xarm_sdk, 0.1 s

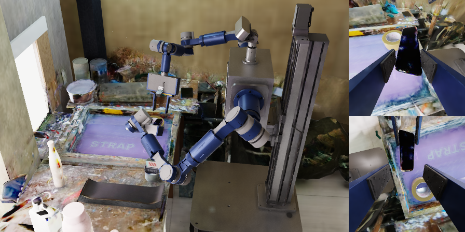R 402 -59 328, 8 33 -94, 97 -23 0, 59. L 423 27 269, -14 -79 -60, -99 17 0, 44. Camera 110 1492 1367, 12 -82 -56, -99 -14 0
right.set_servo_cartesian([402.1, -59.4, 328.2, -179.9, -20.0, 76.8])
right.set_gripper_position(579)
left.set_servo_cartesian([422.8, 27.5, 268.9, 179.6, -53.5, -99.4])
left.set_gripper_position(437)

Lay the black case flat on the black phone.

right.set_servo_cartesian([402.3, -59.4, 328.5, -179.9, -20.1, 76.9])
right.set_gripper_position(584)
left.set_servo_cartesian([420.6, 23.0, 268.4, 179.5, -53.4, -100.2])
left.set_gripper_position(216)
